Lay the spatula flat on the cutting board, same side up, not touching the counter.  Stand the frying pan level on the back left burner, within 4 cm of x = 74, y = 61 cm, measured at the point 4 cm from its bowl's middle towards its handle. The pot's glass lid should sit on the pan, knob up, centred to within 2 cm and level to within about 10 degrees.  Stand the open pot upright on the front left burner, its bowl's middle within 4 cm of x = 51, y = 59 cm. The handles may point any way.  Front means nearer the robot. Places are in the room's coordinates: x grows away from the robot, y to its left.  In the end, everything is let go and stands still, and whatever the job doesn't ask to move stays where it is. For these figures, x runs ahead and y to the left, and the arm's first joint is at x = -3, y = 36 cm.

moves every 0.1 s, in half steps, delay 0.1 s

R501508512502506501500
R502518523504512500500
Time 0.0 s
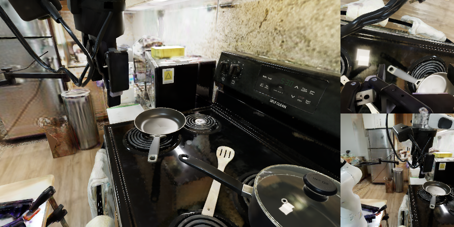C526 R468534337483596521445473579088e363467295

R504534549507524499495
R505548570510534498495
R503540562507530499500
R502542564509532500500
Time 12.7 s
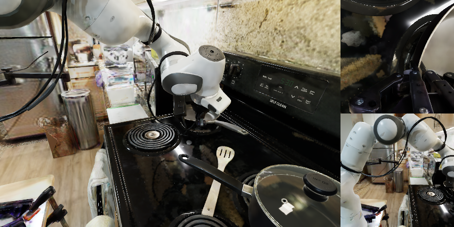C526 R529596422501587549499451587005e433490339

R512518524507500495496
R511514523506498496528
R509514522506498496528
R510514521506500496526
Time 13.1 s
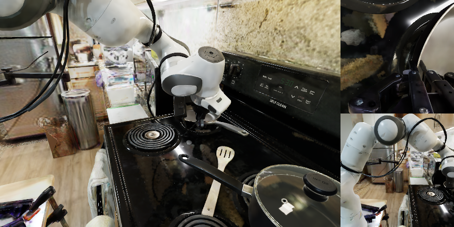C526 R529596423503587549499451587011e433490339

R504522518505500498517
R500528513504498500508
R499530511
R501526507
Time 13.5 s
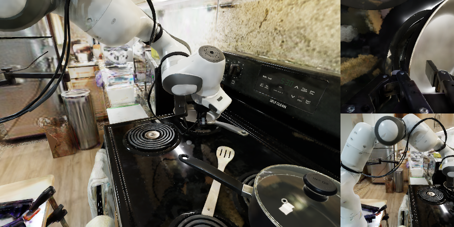C526 R530596424503586551498449586033e434490340

R502516505
R503504504
R503496504
R501494503
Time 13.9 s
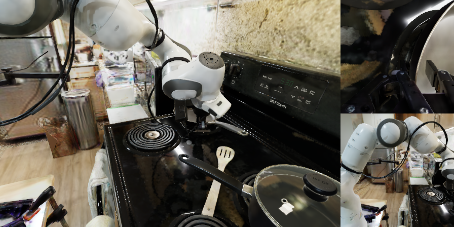C526 R530599425503586551498449586033e435492340

R499496502
hold
R496500498
R496500498
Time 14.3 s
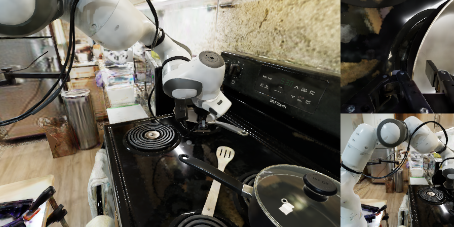C526 R531599425503586552498449586033e435492340

R497500496
R497500496
R497500496
R497500496
R497500496
R497500496
R497500496
R497500496
R497500496
R497500496
R496500498
R496500498
R496500498
R496500498
R496500498
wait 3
R496480489
R497462479
R499430453500500500511
R499404430500500500511
R503408414495504497514
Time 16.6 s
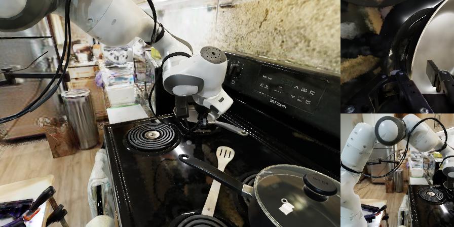C526 R531594422503586552498448586040e433490339

R507422405489506495505
R508442403484506492500
R502468429485504495500
R505476431485504495505
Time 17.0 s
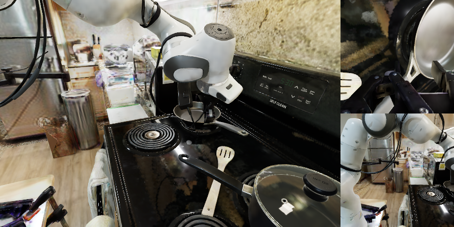C526 R534581410507587549500451587049e428483334

R513478426483504494505
R521474414482506491500
R514478431486504493500
R515476429486504493505
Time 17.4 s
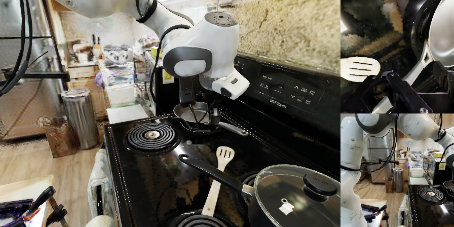C526 R537578399511590543502456590054e425480331

R517474426484504492505
R522470417482506491500
R515474434486504493500
R516474432486504493500
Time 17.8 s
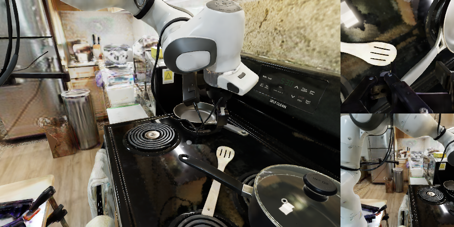C526 R541574389516591537504462592059e423477328

R516472428483504494500
R522470417481506493500
R517476435486504493500
R518474433486504493509
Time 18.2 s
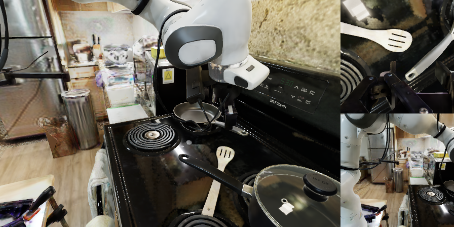C526 R544570378520593531506467594059e421476326

R518472428484504492509
R523468418482504491507
R517474435486502493500
R518476433486504493500
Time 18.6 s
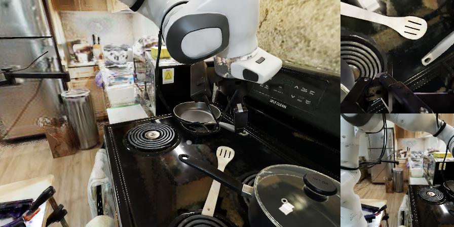C526 R548566367524594525509473596068e419474324

R521476428483504494500
R526474417481504493500
R520478434486502493500
R522478433486504493509
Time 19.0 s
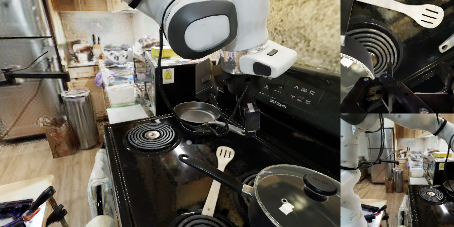C526 R551562356528594518511478597068e418473322

R525478428484504492509
R531476417482506491507
R526480435484504492500
R531480433484504492505
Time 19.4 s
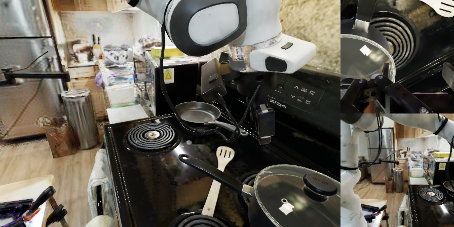C526 R553560345531594511514483598077e418473320

R535480430483504489505
R540478420481504488505
R539480437483502489500
R541480440484502487504
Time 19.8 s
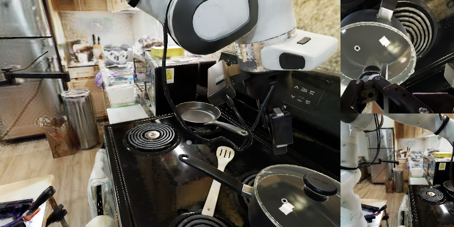C526 R556558334533594504518489598082e418473319

R542484447484502487500
R542486447484502487500
R542488452486502488500
R540490460487502489500
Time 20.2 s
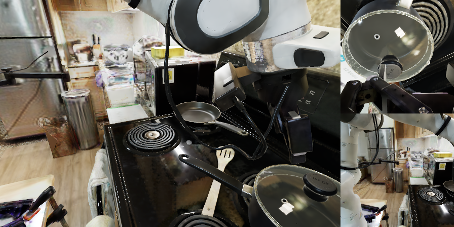C526 R558557325535594499520494598086e418472318

R538492472489500490500
R538494479489500490500
R537496480489498490500
R537498480488498492500
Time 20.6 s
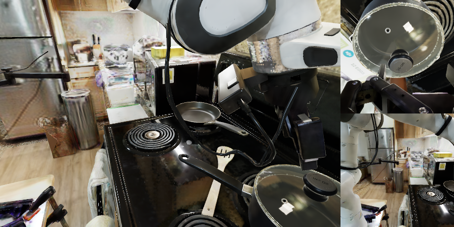C526 R559556321537593496522495598086e418472317

R538498479488498492500
R538498479488500492500
R539498479489500490500
R538498486489498490500
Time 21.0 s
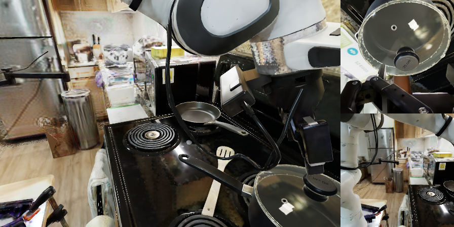C526 R560556318537593494523497597086e418473317

R536498491491498491500
R534498495490496493500
R532498498492496494500
R532496498492496494500
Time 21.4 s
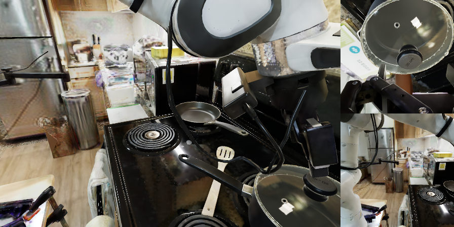C526 R560556317538592493523497597086e419473317

R532496498492496494500
R530498499494498495500
R521500502
R513502502
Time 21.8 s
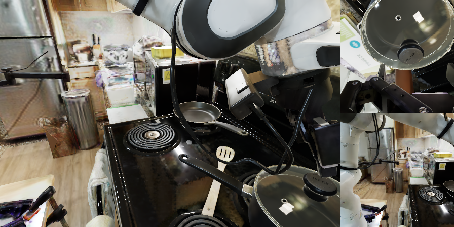C526 R563555316540591491522500598086e420474318

R505500503
hold
R497496501
R496498500
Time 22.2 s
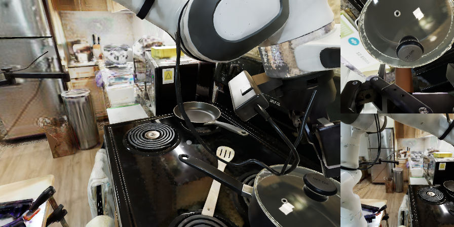C526 R565556316541591491522500598086e421474318

R495498502
R495500502
R495500502
R494500499
R494500499
R494500499
R494500499
R494500499
R494500499
R494500499
R493500501
R493500501
R495500502
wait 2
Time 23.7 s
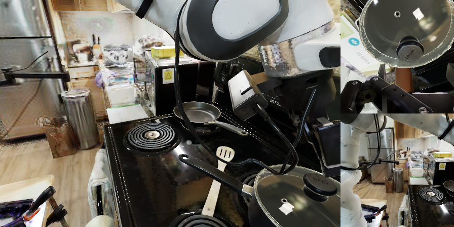C526 R565555316541591491522500598086e421474318

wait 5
R508520497
R516540495
R523554494
R532560494
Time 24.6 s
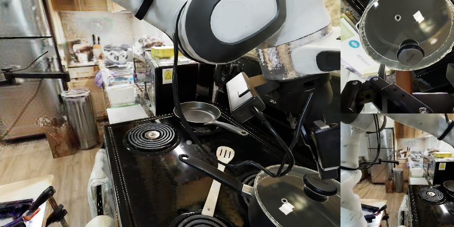C526 R564558316540591491522500598086e421474318

R535556493
R537548494
R536540496
R535532497
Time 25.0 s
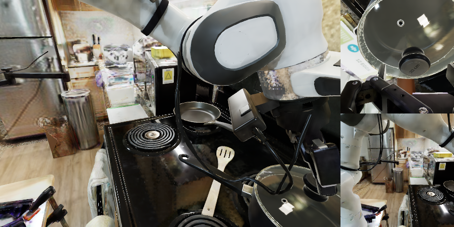C526 R565565315539591489522502598086e425476319

R534526499
R534522499
R534522499
R537522498
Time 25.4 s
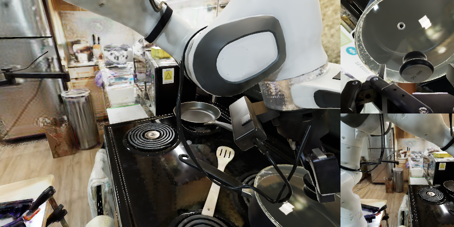C526 R566568315539591489523502597086e426478320

R537522498
R536516500
R534510499
R531506500
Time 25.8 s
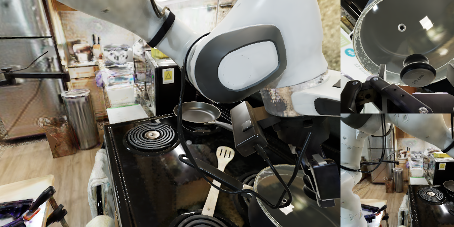C526 R567571315539591489523502597086e428479320

R531506500
R531506500
R527506500
R518506500
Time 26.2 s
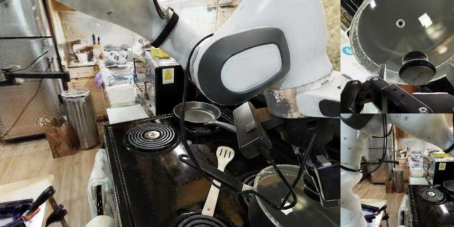C526 R569571315540591491522500598086e429479320

R511502501
hold
hold
R496496500
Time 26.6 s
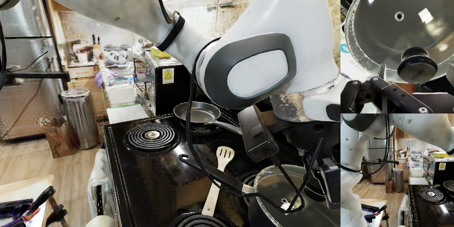C526 R571572315541591491522500598086e431481321

R496498500
R494500499
R494500499
R494500499
R494500499
R494500499
R494500499
R493500501
R495500502
R495500502
R495500502
R495500502
R495498502
R496498500
R497498501
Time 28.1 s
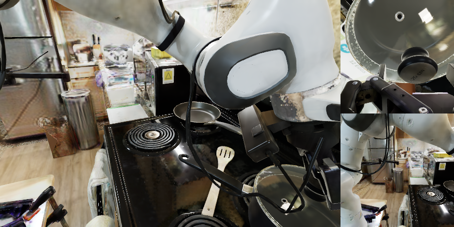C526 R571572315541591491522500598086e431481321

hold
hold
hold
hold
R500500500500500500460
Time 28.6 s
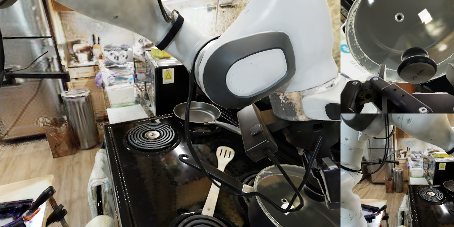C526 R571571315541591491522500598086e430481320

R500500500500500500460
R500500500500500500460
R500500500500500500460
R500500500500500500460
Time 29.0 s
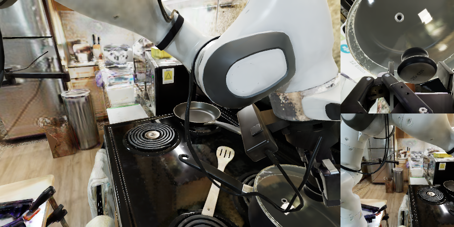C526 R571571315541591491522500598059e430481320

R500500500500500500460
R500500500500500500460
R500500500500500500460
R500500500500500500460
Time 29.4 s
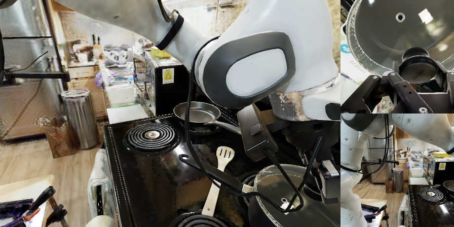C526 R571571315541591491522500598052e430481320

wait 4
R498480499
R498460499
R496434498
R496410498
R496386504
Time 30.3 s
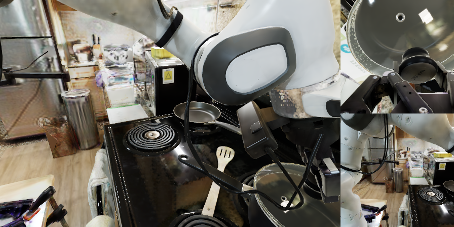C526 R570569315540591492522499598052e429480320

R496372512
R492394538496494498490
R488422559494488499490
R485450575492486498490
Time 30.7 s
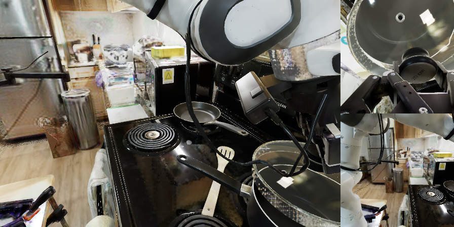C526 R568556319540591495519497598052e424476319

R491468558492490498490
R488478559495490497490
R484482559495490497490
R479480568495488497490
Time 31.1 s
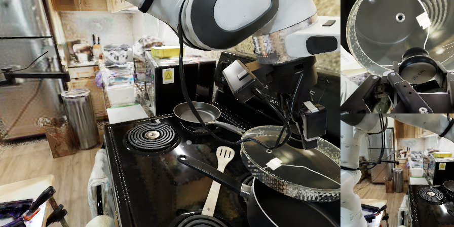C526 R566554331540591497512498599052e422475321

R483478556496492496490
R483476561497492496490
R483476565498490495490
R481478573496490494490
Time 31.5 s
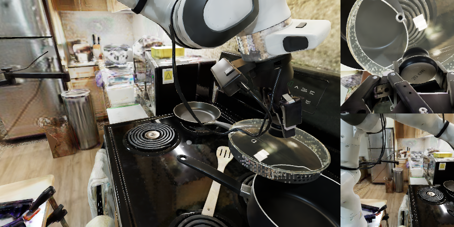C526 R562555343540592499505499600052e420474322

R487478558496492494490
R487478561496492494490
R488478563496492494490
R486478573497490492490
